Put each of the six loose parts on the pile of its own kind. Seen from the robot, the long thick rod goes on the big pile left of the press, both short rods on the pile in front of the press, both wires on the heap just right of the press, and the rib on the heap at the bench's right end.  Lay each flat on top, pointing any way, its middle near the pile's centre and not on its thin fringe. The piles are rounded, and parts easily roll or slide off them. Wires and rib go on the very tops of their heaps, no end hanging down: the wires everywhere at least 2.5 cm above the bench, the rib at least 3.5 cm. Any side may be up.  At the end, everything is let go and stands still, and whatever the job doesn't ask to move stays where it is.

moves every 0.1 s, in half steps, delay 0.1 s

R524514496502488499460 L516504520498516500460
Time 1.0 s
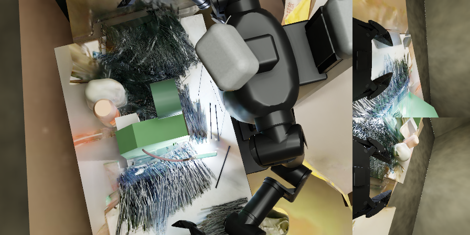C580 R440866423434558453442500581092e548860413 L493902209419558512513498599093e597858270

R548528491504476499460 L531510541498532500460
R561538496505474497460e562484540 L544520546499536498460e555470460
R561538496505474497460e566478549 L544520546497536495460e554466456
R564542499507472496460 L548522547496536493460
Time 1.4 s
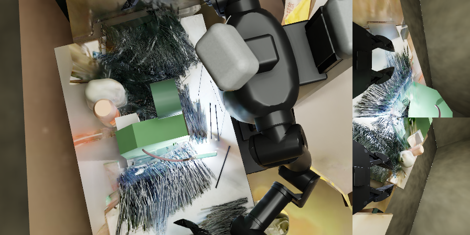C580 R450871420444559442427497568046e556858417 L500903218424558530537500593046e603854266

R563542497505472495468 L543518550499536498470
R561538496505472495481e549470545 L542518547499536498484
R559536496505472497492e551464554 L542520545497536497495e519476466
R563542495505472495500 L542516547497538497500e516478467
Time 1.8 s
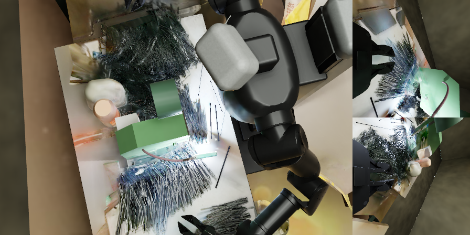C580 R462878419458562434414495551014e565853425 L508905229435559548560502580017e608850260

R562542493505472495500 L546518548499538496500
R560538490505472497500e535464544 L542516547499536498500
R560536490505472497500e535456552 L542518547497536497500
R567542494506470493500 L542516547497536497500
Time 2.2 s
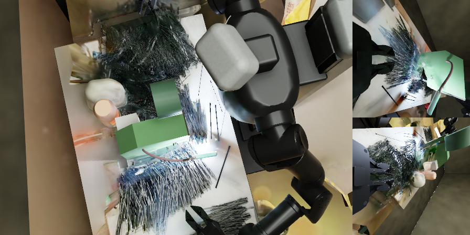C580 R474885417472565430405494532013e571847432 L516908239451561562580502560017e610847254

R564540491505470495500 L542516547499538498500e506476460
R560538490505472497500e517462539 L542516547499538498500e505472456
R560536490505472497500e515454549 L544518548497538495500
R565540494505470495500 L543518550497538495500
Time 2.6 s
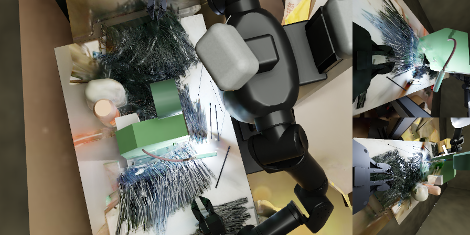C580 R486892415489568428401494510013e575840439 L524911249470563572593502536017e610843247

R564538491505472495500 L542518547497536497500
R560536490505472495500e501464537 L543516550498536500500e497472460
R558534490505472497500e497456547 L546518555499536498500e498468456
R542524496503482497500 L539516534497524495500
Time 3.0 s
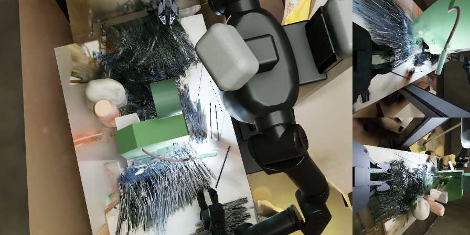C580 R497898413504571430401495489013e575834445 L533914258490565576599502511017e609840243

R542524496503484497500 L534514539499524498500
R549528494505476497500e488468530 L539516549498530500500
R538524495503482497500e485462535 L530512538500522500500e494482476
R538522497503484497500 L527510533500522498500e491480471
